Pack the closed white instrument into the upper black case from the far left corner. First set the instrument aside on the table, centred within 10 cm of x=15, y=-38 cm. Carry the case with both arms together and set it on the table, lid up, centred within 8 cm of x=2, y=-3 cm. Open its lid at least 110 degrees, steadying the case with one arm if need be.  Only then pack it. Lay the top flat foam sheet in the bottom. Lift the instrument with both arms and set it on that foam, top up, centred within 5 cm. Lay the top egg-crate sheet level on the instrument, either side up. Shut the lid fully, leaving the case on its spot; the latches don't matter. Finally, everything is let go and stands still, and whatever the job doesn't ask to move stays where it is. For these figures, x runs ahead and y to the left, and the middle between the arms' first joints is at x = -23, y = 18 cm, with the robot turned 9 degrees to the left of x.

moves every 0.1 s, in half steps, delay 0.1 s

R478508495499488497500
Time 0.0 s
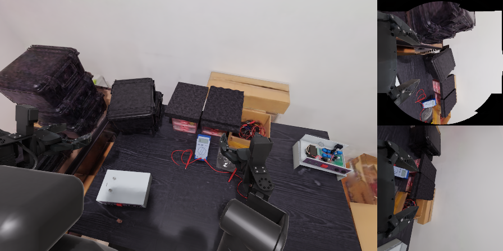C554 R547634342500528596600498500108e513660224 L402635347529558576593502463108e325638271

R455518493495476496500
R416540483490456494500
R384550477489442489500
R374562470487440488500e548466431
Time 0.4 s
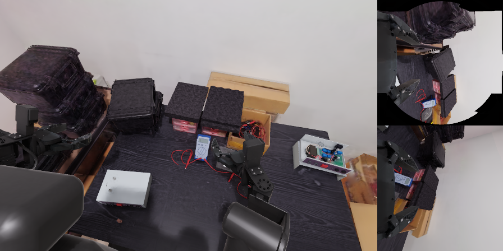C554 R530638340474531591595494530108e517658217 L402635347529558576593502463108e325638271

R370564469487444488500e548466446
R370564469487450488500
R366562469489454491500
R366560469489458491500
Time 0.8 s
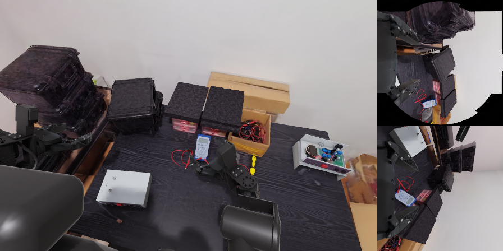C554 R507648335449539576580490559108e524653209 L402635347529558576593502463108e325638271

R365558466489462489500
R363554466491464490500
R362552463492466493500
R363550466492468493500
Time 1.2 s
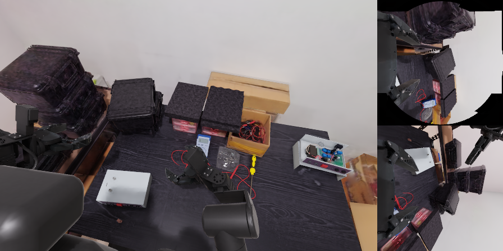C554 R478661328433549556560490580108e529650211 L402635347529558576593502463108e325638271

R363548466492468493500
R365548465490466492500
R365550465490466494500
R367552467490464494500
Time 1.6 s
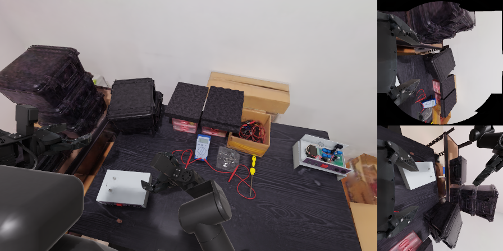C554 R451671321426556537540493591108e531651221 L402635347529558576593502463108e325638271

R365550466490464494500
R374544470489464495500
R380542471489462495500
R417532481493474495500
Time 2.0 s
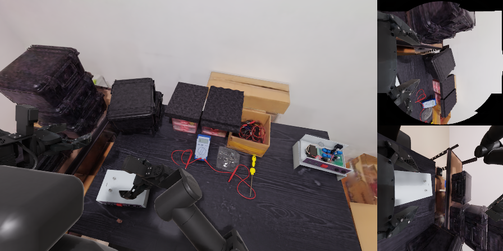C554 R426681314421561512516500599108e527654237 L402635347529558576593502463108e325638271

R446518489496482498500
R476508495498492499500
R491502501
hold
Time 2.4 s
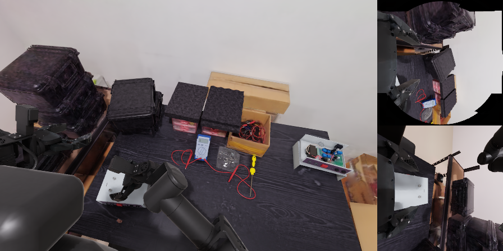C554 R420683312421562505508502600108e522655244 L402635347529558576593502463108e325638271

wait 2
R481504505501500498493
R464510509501500498493
R426522511501500498478
R401532516502502494481
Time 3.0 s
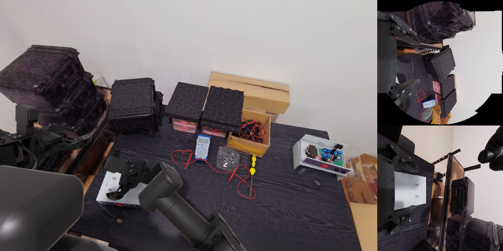C554 R413686315422563507510501600099e516657248 L402635347529558576593502463108e325638271

R384534513500500494470
R386534514500500494479
R413546512499500491481
R435556506499500487490e447492541
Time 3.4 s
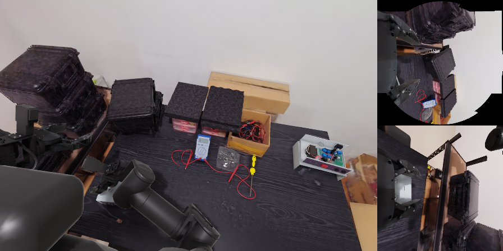C554 R391693318426566508510500599069e501658256 L402635347529558576593502463108e325638271

R465566505498500484495e468488537
R484566502498498484500
R509544499500500489500
R520516498
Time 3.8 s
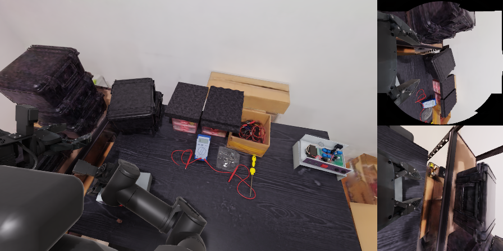C554 R387705318433573507510500599065e496657261 L402635347529558576593502463108e325638271

R529504497
R532504496e535494504
R526504494e535492505
R527502502
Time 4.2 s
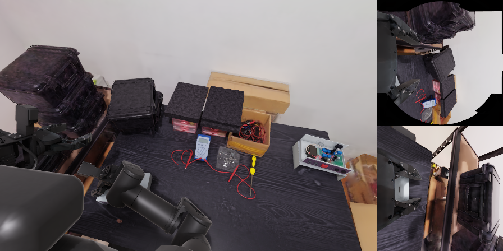C554 R392705317432573508510499599064e500657261 L402635347529558576593502463108e325638271

R521506502
R514508502
R510508502
R510508502
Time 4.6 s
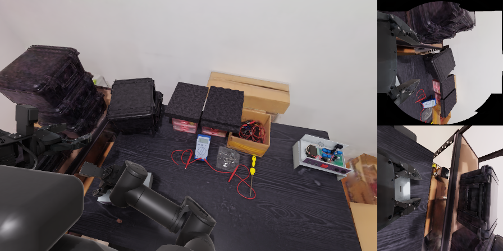C554 R393705317432573508510499599064e503656261 L402635347529558576593502463108e325638271

R510508502
R508508501
R508508501
R508508501
R517508500499502497500
R528508501498504495500
R547508502497510490500
R558510500497514486500
R566510497497514486500
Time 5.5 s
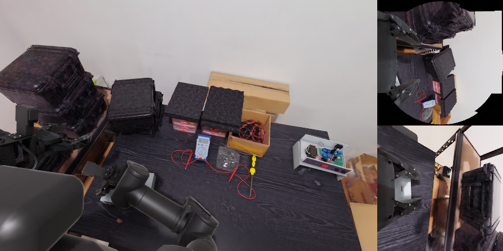C554 R400704318436576511515498599064e505656260 L402635347529558576593502463108e325638271

R567510495497514486500
R570510492497514486500
R574510489497512486500
R578508484497512486500
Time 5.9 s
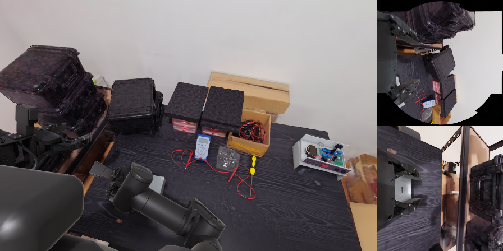C554 R413705317444582515523498597064e510656258 L402635347529558576593502463108e325638271

R581508481497512486500
R583508478495510485500
R583508476495508485500e545486490
R585506472495508485500
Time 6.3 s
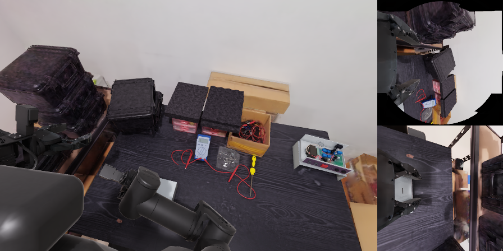C554 R429706313453587517530497595064e518654255 L402635347529558576593502463108e325638271

R586506470496506483500
R587506466498504484500
R587506466499504487500
R590504465499504491500
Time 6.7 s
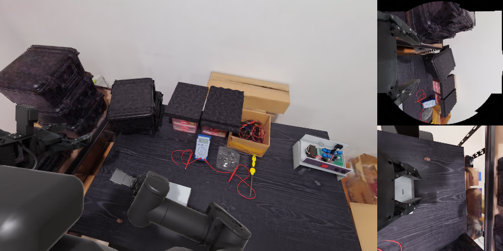C554 R445706308463591518533494594064e528650251 L402635347529558576593502463108e325638271

R590506459
R591508457501502498500
R588508454
R587508451502500501500
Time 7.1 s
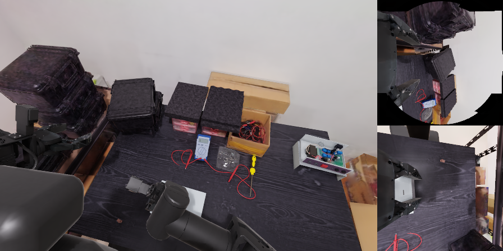C554 R462706301464591520533492594064e542642237 L402635347529558576593502463108e325638271

R585508455504498502500
R583508456502498501500
R580510457502498501500
R569508463
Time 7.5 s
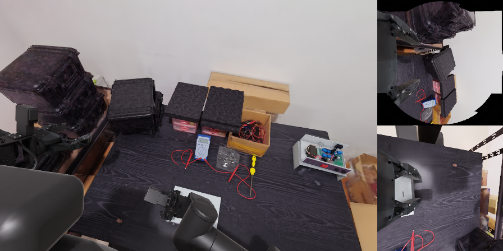C554 R476706294461589523531489594064e554627221 L402635347529558576593502463108e325638271

R566510464500498500500
R562510469500498500500
R563510467500496500500
R566512466501496498500
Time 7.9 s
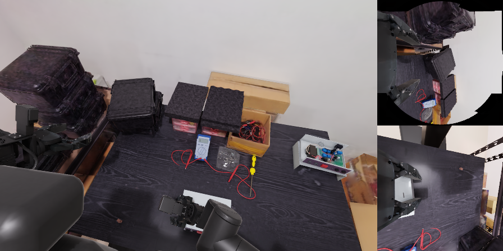C554 R486706289458587524529488595064e561607218 L402635347529558576593502463108e325638271

R570512466501494498500
R576514462500492496500
R583514460499492493500
R584514459497492490500
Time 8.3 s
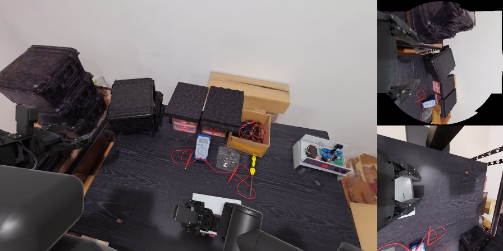C554 R498706284456586525524485596064e565585227 L402635347529558576593502463108e325638271

R587514462497494490500
R590510465501492487500e489442532
R596508466502490484500e488448530
R599510463501486481500
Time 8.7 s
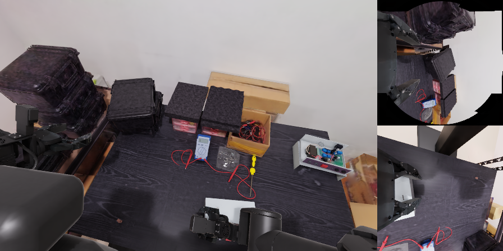C554 R514707278461589523517482597064e564572233 L402635347529558576593502463108e325638271

R599510463501486481500
R603506469503486482500
R606506472504486480500
R609506476504484480500
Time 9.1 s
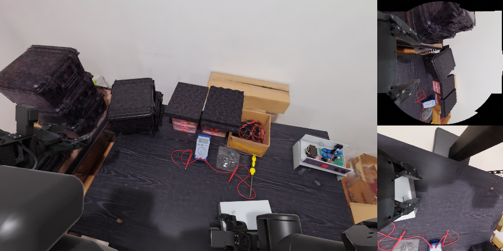C554 R532708272469593522503478597064e562566236 L402635347529558576593502463108e325638271

R609504477506484481500
R603504481507484483500
R596504483506486485500
R576504488505488487500
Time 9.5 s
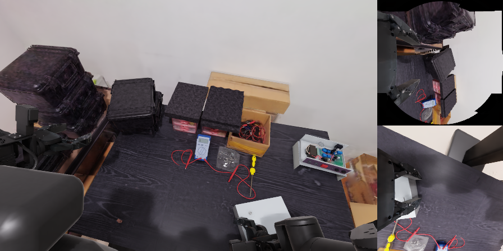C554 R552708268477594524488473596064e561565237 L402635347529558576593502463108e325638271

R563504489503492488500
R538502492500494494500
R526502494
R514502497e502504490
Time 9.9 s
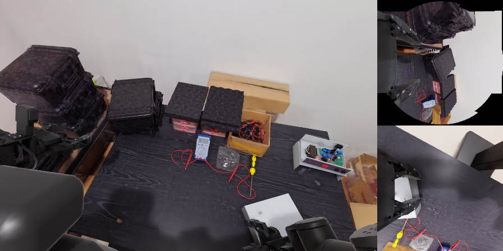C554 R560709267480595524482473595064e562565237 L402635347529558576593502463108e325638271

R507502499e502504490
hold
hold
hold
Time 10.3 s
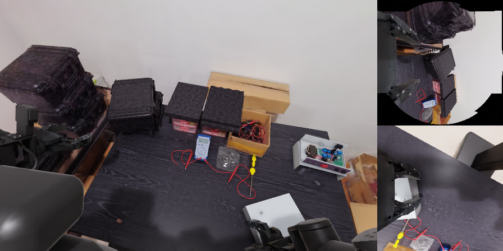C554 R561709267481595524482473595064e561564236 L402635347529558576593502463108e326638272

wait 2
R496490498 L511502509505510504500
R491480496 L525506519508520507500
R478446495 L539508536514534512500e509498530
R466420493 L549510544520546515500e525512538
R467416517506506511500 L544508542519544516500
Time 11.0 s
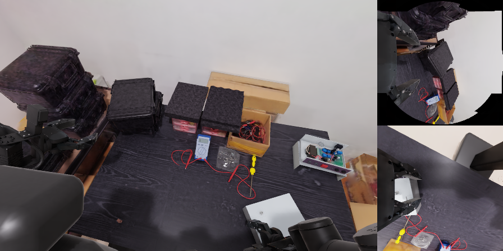C554 R558700266482595524482473595064e559559237 L410638352542554573581515443108e328639275

R469428539509512525500 L539502537519538516500
R478462582517522544500 L539494536522538515500
R484488614522530558500 L542498530524542521500e402392492
R481504622524534564500 L545506532530556532500e383342502
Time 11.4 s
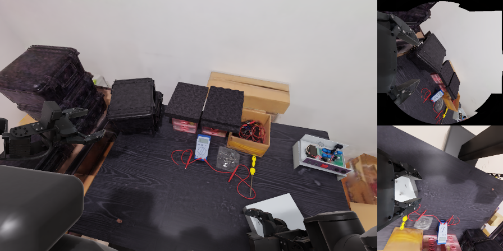C554 R553690278463586535501463593064e558559235 L416637360553549569566528430108e329638279

R481504620523532561500 L540522529529560540500
R478500618521530560500 L528518537533558546500
R476494618522532558500 L520504547542558550500
R473482625522532558500 L501494555547552554500
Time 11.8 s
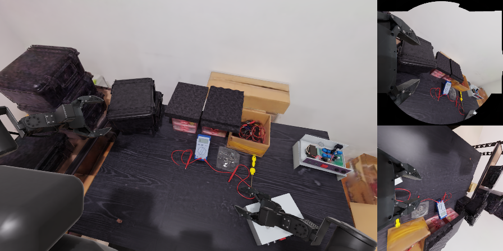C554 R548691303440556557542462582064e563598222 L425637369567551555513565425108e315612284

R471474635522532557500 L488492560547546558500
R464462641521530554500 L466492577549530565500
R456462633516526552500 L451496593549516570500
R448458628509522547500 L444512607539496570500
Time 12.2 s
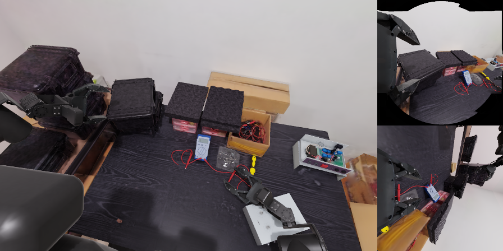C554 R542687329439525575571476566064e554626218 L418636384553561559461579454108e320611293

R443454624506522543500 L441526618531478567500
R431442617501518535500 L456538614519468553500
R421440608497514529500 L465544607510464543500
R413428596491512518505 L478536575506472528500
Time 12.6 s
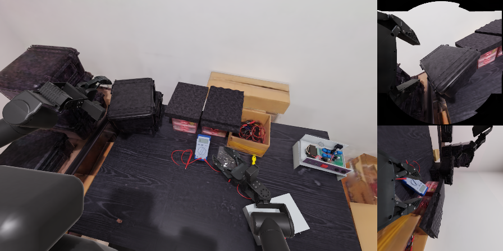C554 R531678352446511584584497554064e551633224 L406643407512564576439565454108e331616304

R409424586484510513505 L489524547504482517500
R401416572478504502506e521472524 L493510523501492507500
R398414564474502496500e516476539 L499504508
R399404556473502491500
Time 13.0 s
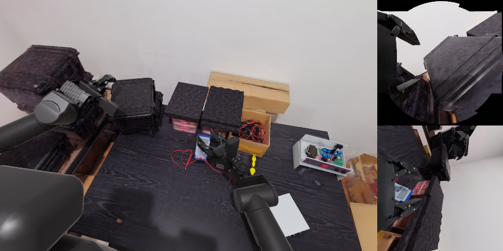C554 R513667368452526584588510547070e553630231 L405647413501563577438561451108e339619310

R400406550470502488500
R397408546471500486500
R390406548471498486500
R386410553472498489500
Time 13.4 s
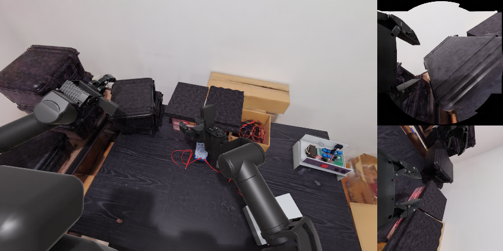C554 R495655376459552575590513541071e549627252 L405647413501563577438561451108e339619310

R383412560473498493500e403480685
R381430570474496505500e391466665
R377442579476496516500
R395472587481496531500
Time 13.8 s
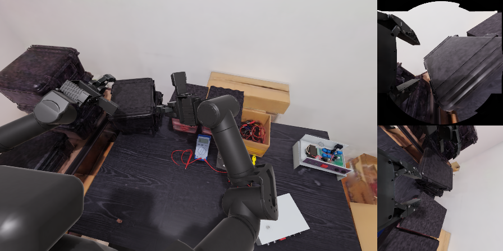C554 R472644388456565562589523538071e533622281 L405646413501563577438561451108e339619310

R399488593487494542500
R429510590489498547500
R437516585492498551500
R464518561496500537500
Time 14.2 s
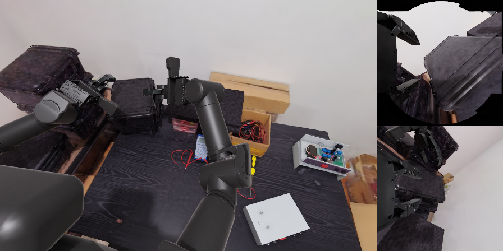C554 R455643406433550555574555539071e519616294 L405646413501563577438561451108e339619310

R478516538497500523500
R490502520500500511500
R497500507
R499496502
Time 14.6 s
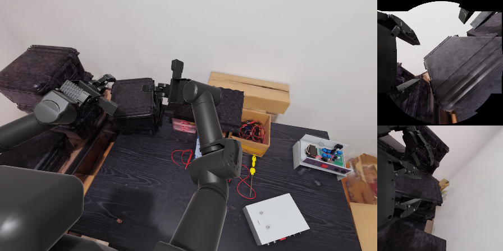C554 R452645411429544554568563538071e514613297 L405646413501563577438561451108e339619310

hold
hold
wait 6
R498508504 L500506504
R496516509 L501512509
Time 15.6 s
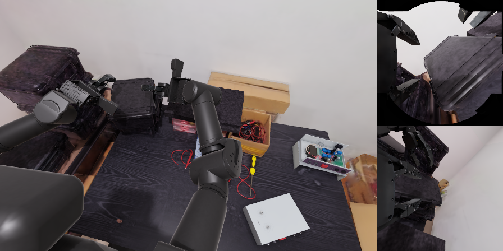C554 R452645411429544555568562539071e513613297 L404647414501563578439562451108e339619310

R494536521 L505528519
R491546529 L506540526500504500500
R487550527 L508546527499504497500
R486544524 L507546525499504497500
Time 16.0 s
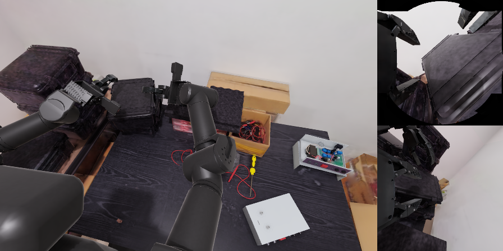C554 R451652415428543555568563539071e509611299 L405651418503562578438563452108e341620311

R481526514 L516532513499506497500
R479512504 L518520503497506497500
R480502501 L520508498500506496500
R479502498 L520502498500506496500
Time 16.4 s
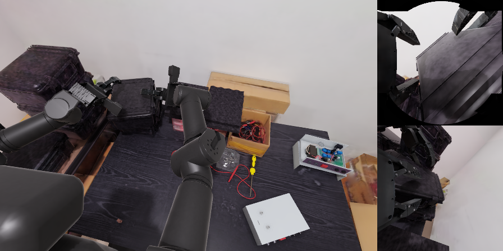C554 R447657418429544555568562538071e501608302 L408655421508562578438564455108e342621311

R466494493498498504500e503508497 L528502494500506496500
R451488487500494506500e501506498 L535500493500506496500
R452488485500492506500 L535502493499506497500
R445482482501490507500 L542502491499506497500
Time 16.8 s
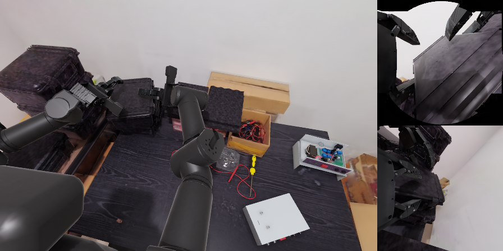C554 R444657418429543555568563538073e501609302 L410656421510562577438565455109e343622311

R447474483501492509500 L541492491502508496500
R448464485501492509500 L540482492502508494500
R450444484503490510514 L540464492504508495500
R448426485503490510500 L540446492504508495500
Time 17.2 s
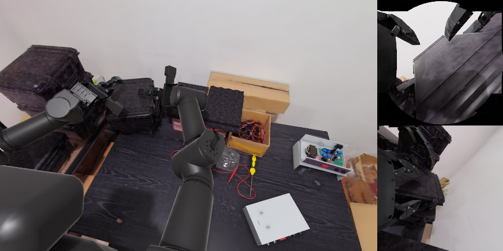C554 R444656417429545555568563537079e502609302 L410655421509563577439564454109e343621312

R451406487504490510496 L540424492506508496500
R458398487504490510487 L533414494506506496500
R460412488504490510486 L533428494506506496500
R455428488505490509491 L535446493504508495500
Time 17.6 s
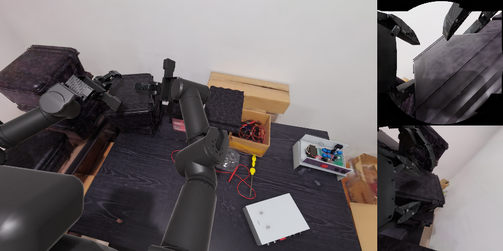C554 R444646417429544555568563538081e505607302 L410644421509563578439565455109e343618313

R454448486505490509494e506486502 L536468491504508495500
R452456485504490510494e504490502 L535476493504508495500
R454464486503490508494 L537480494504508495500
R451464487503492508504 L537482494504508495500
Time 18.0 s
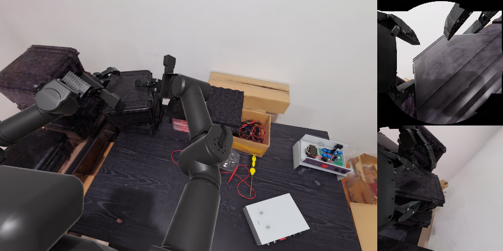C554 R444644417428543555567563538081e506605302 L410643420509563577439565455109e343617314

R451464487503492508500 L537482494504508495500
R452464485503490510500 L537482494503508497500
R452464485503490510500 L537482494503508497500
R452464485503490510500 L535482495504508495500
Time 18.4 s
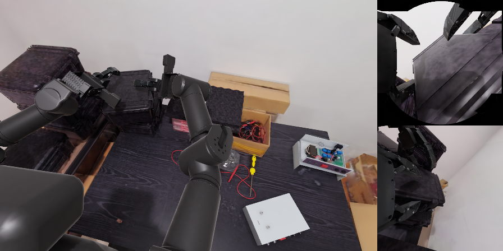C554 R444643417429544555568563538081e507605302 L410643420509563577438564455109e343617314

R451464487503490510500 L535484495504508495500
R451464487503490510500 L536484495504508495500
R452466485503490510500 L535484493504508495500
R450466484503490510500 L535484493504508495500
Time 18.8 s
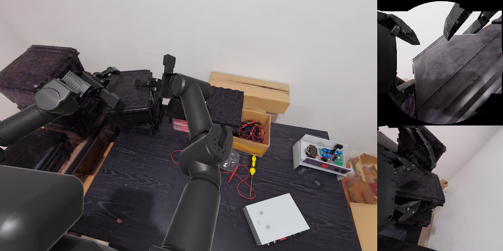C554 R444643417429544555568563537080e507606301 L411642420509563577438565455109e343617314

R450466484503490510500 L535484495503508497500
R449464471503490510500 L542482482503508497500
R448462457503490510500 L548480472504508495500
R461458426503492510500 L558472444504512495500
R467454400503492510500 L559470420504514495500
